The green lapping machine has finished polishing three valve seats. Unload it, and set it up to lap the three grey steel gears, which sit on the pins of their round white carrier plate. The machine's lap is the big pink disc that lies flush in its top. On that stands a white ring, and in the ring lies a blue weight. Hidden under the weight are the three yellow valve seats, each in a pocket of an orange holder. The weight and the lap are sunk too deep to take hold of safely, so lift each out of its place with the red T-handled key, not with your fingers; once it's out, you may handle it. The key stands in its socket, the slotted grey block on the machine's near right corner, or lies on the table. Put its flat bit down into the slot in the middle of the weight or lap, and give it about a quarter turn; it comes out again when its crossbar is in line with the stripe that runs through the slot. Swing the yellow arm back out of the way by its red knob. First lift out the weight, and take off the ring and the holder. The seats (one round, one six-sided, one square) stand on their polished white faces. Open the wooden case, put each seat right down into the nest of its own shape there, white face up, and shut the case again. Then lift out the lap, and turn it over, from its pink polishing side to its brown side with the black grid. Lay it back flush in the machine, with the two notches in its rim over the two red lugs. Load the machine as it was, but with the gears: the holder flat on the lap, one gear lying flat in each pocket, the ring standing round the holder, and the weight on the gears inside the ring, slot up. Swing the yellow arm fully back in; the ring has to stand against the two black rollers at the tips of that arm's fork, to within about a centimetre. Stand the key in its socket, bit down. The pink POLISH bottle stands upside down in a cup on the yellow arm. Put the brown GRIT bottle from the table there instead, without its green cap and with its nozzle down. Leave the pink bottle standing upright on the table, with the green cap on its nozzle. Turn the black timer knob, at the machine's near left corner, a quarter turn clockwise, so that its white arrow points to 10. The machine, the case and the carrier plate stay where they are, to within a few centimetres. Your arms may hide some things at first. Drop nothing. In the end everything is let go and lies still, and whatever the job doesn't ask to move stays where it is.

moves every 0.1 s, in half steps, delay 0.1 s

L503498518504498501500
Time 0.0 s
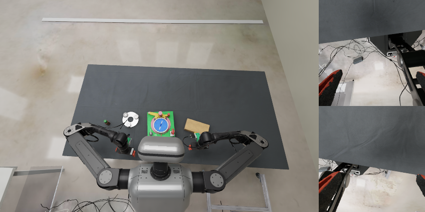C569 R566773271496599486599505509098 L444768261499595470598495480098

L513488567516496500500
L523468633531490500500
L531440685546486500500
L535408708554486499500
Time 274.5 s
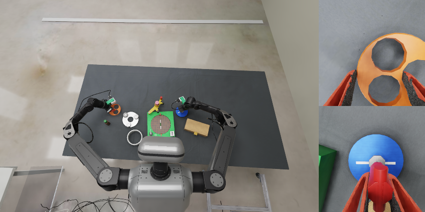C569 R549791354494598517593499538022 L399797361528594519557500418059

hold
L530494502500502500490
L609478503496514495490
L709452498495532491490
L792428483495548491490
L712448484498538494490
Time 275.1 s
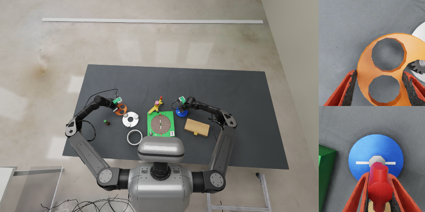C569 R549791354494598517593499538022 L421791360532594513550495413059

L707442459499540496490
L707430423499540504490
L738416394502550506490
L702424400505548505490
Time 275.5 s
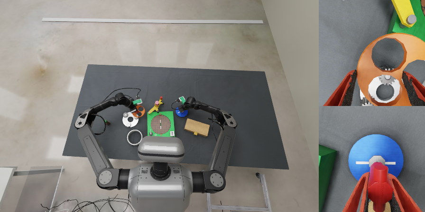C569 R549791354494598517593499538022 L469776347533594501523493403059

L616456430505532505490
L544484471504514501490
L512498492
hold
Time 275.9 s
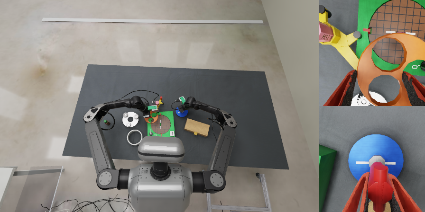C569 R549791354494598517593499538022 L483771338532595499509496400059

hold
hold
L525530487501504502490
L578584453504518501490
L632624409505530496490
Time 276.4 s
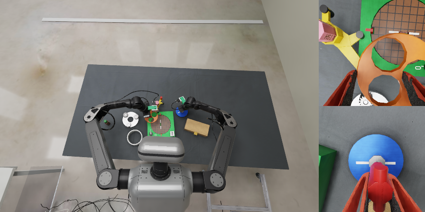C569 R549791354494598517593499538022 L486776338530595503507501400059

L634606394500530494490
L581548432498518494490
L528506482501506498490
L502498506
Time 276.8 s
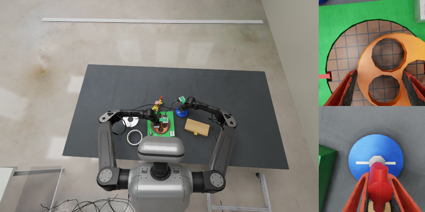C569 R549791354494598517593499538022 L503790324534594498494500400059

hold
hold
hold
L498512501500492500490
L496522499498484501490
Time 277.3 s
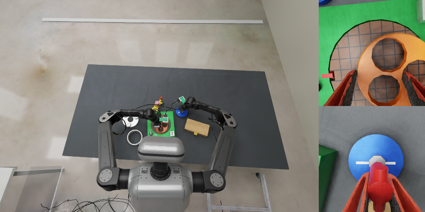C569 R549791354494598517593499538022 L503790325534594500496501400059

L492526494498486499490
L492520494498494499490
L494512500
L499506502500500500514
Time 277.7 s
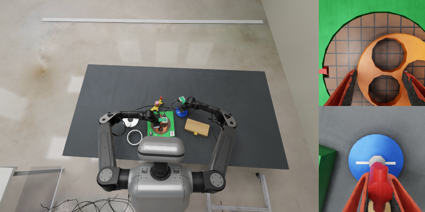C569 R549791354494598517593499538022 L502794324533594500502500400059

L501502502500500500512
L502502501500500500510
hold
hold
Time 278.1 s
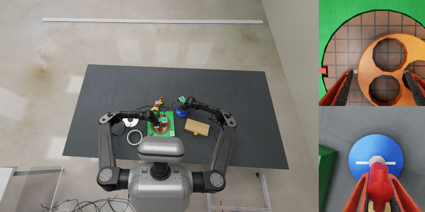C569 R549791354494598517593499538022 L502794325533594501503500400069

hold
L500488500
L499476498
L501476498
L501474498500500500489
L499472496500500500489
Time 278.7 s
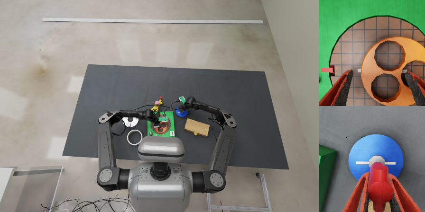C569 R549791354494598517593499538022 L502790325534594501503501400066

L498468499500500500493
L496468499
L496468499
L496474499
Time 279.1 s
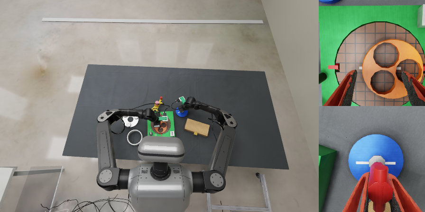C569 R549791354494598517593499538022 L502784325534594502503501400059

L496486499
L495496497
L497500497
L497500497
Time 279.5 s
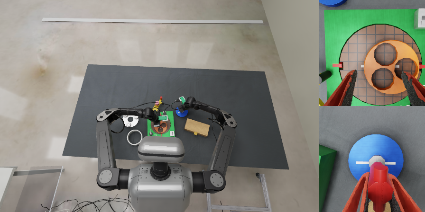C569 R549791354494598517593499538022 L502782325534594502503501400059

hold
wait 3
L453500526500488506500
L361496566496464516500
L325490578497454518500
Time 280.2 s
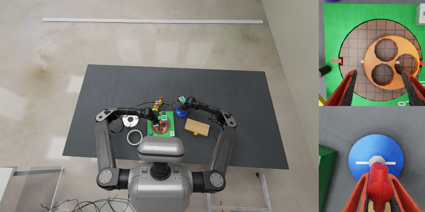C569 R549791354494598517593499538022 L493782328530595502510499401059

L381492556499468511500
L461498517501490502500
L506502498
L508502498
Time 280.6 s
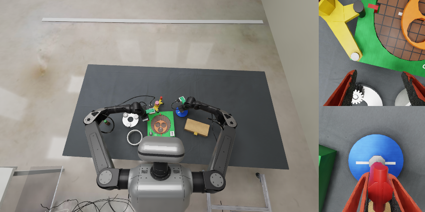C569 R549791354494598517593499538022 L477781336524597506525500403059

L508502498
L508502498
L506502498
L504502499
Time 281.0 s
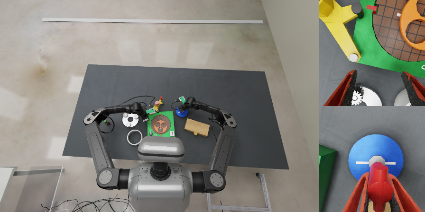C569 R549791354494598517593499538022 L477781335524597506525500403059

hold
L447522519499486504500
L340564543496462514500
L288580545495454520500
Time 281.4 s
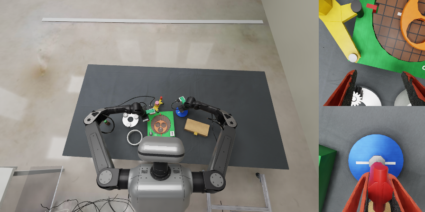C569 R549791354494598517593499538022 L470785338523597507531499405059

L345552525496468516500
L440514507500488506500
L497498503
L501496502
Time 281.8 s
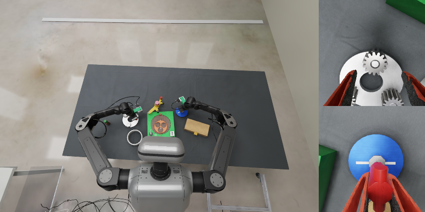C569 R549791354494598517593499538022 L450793340514599507545500411059

hold
L499498502
L499498502
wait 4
L501512502
L501524504
L501526502
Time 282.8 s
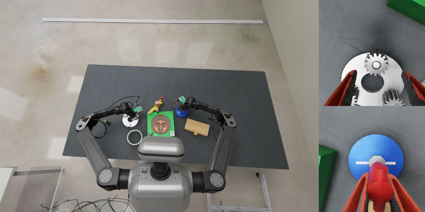C569 R549791354494598517593499538022 L449793341514599509545501411059

L504530499
L503530503
L503524503
L504524499
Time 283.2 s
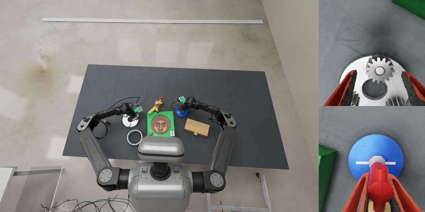C569 R549791354494598517593499538022 L449798342514599509545501411059

L504526499
L503524497
L503518497
L502510499498500499460
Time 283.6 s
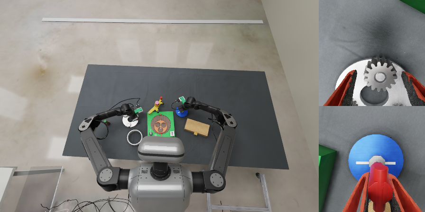C569 R549791354494598517593499538022 L449801342514599509545501411059

L502506499498500499460
L502504499498500499460
L500504500500500500460
L500504500500500500460
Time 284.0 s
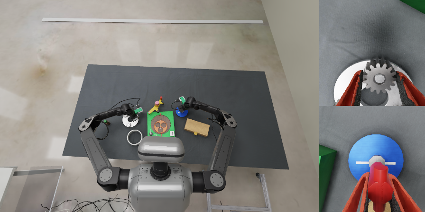C569 R549791354494598517593499538022 L450802342515599508545500411042

L500504500500500500460
L500498500
L498494499
L498488499
L498482499
L499478498
L500472500
L500466500
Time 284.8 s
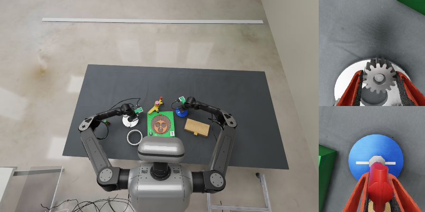C569 R549791354494598517593499538022 L450800342515599508545500411042

L498464501
L498462501
L498460501
L498458501
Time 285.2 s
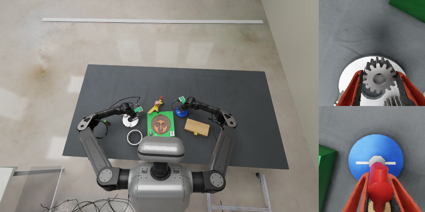C569 R549791354494598517593499538022 L450795342515599508545500410042

L496470501
L494482502
L494490500
L496490499
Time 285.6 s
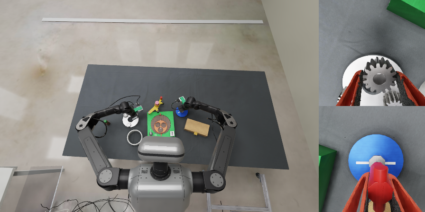C569 R549791354494598517593499538022 L451792342515598508544500410042

L496490499
L496490499
L494494502
L496496501
hold
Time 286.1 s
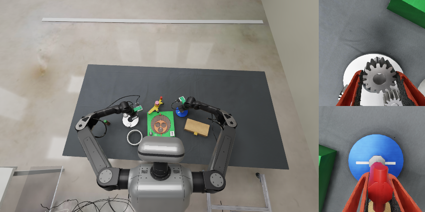C569 R549791354494598517593499538022 L450791342515599508545500411042

hold
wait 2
L529496492500510500490
L600486466498536499490
L686472429498568499490
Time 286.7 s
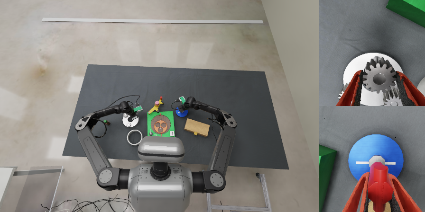C569 R549791354494598517593499538022 L453790340514599506539500408042

L749458389498592494490
L747450360499598496490
L694454363501586498490
L624468401504560499490
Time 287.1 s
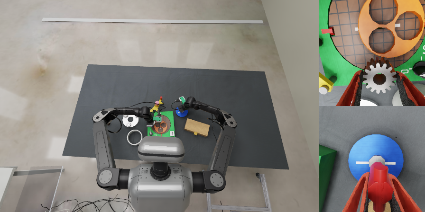C569 R549791354494598517593499538022 L495782318516599496480500402042

L557486451502528499490
L514496490501506502490
hold
hold
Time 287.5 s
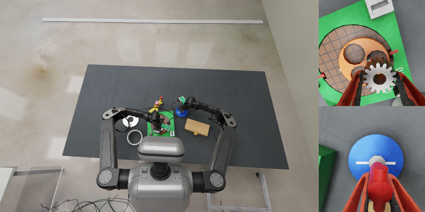C569 R549791354494598517593499538022 L502780312516599495468500405042

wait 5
L501518498
L501548498501500498490
L503556497
L500536494
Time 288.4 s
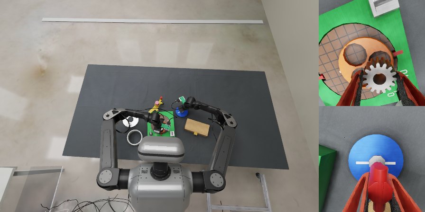C569 R549791354494598517593499538022 L502786311516599495469500405042

L500510500
L500498506
L499498504
L499500504
L499500504
hold
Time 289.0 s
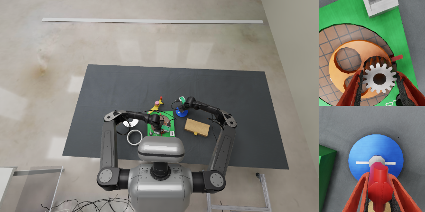C569 R549791354494598517593499538022 L502788311517598495469500405042

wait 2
L501500502
L501502502
L499504502
L499506502
L500506500
L501504498
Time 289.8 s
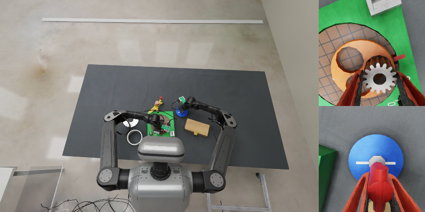C569 R549791354494598517593499538022 L502788312517599496469501405042

hold
hold
L499502496
L499502496
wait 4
L499502498
L500504500
L500504500
L499504502
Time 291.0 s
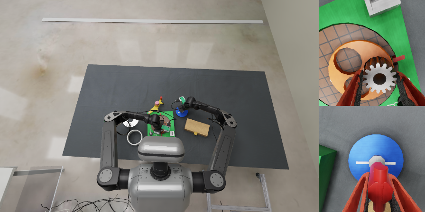C569 R549791354494598517593499538022 L502789311517598495469501405042

L499506502
L499506502
L497506503
L497506505
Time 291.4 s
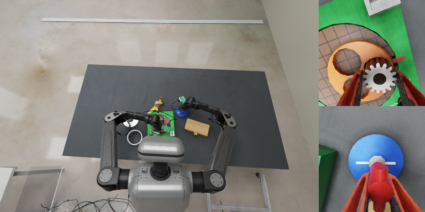C569 R549791354494598517593499538022 L502789311517598495468501405042

L497506505
L498504507
L497504505
L498504507
L498504507
L497504505
L497504505
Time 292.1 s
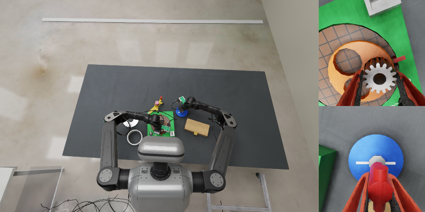C569 R549791354494598517593499538022 L502789312517598495468501405042

L497504505
L497504503
L497502503
L497502503
L497502503
L497502503
L497502503
L497504503
L497502503
L496496501
L496490499
L498490499
L499492496
L504492491
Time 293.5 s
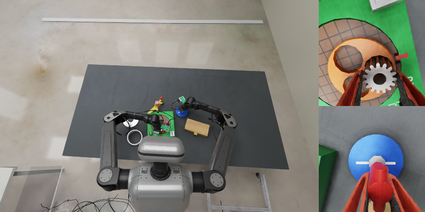C569 R549791354494598517593499538022 L501790313516599496470501405042

L506492490
L506492490
L506492490
L505494495
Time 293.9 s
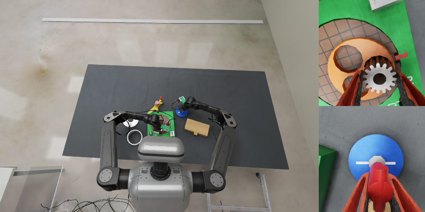C569 R549791354494598517593499538022 L501789312516599496469502405042

L503496495
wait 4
L502498501
L503498503
L503498503
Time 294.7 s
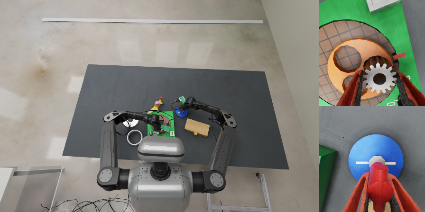C569 R549791354494598517593499538022 L501788312516599496469501405042

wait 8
L500502500
L498504501
L499506502
L499508502
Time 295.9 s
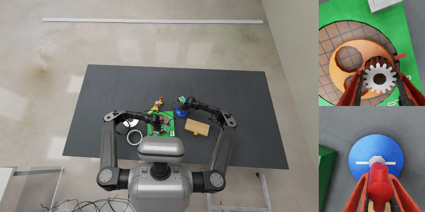C569 R549791354494598517593499538022 L502789312516599496469501405042

L498508501
L499508498
L499508498502500499490
L500506500
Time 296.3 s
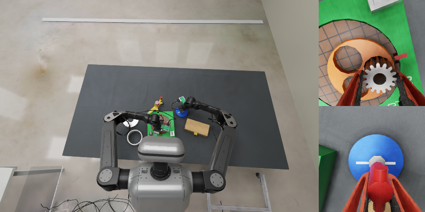C569 R549791354494598517593499538022 L502790312516599496469501405042

L499504498
hold
hold
L499506498
L499510498
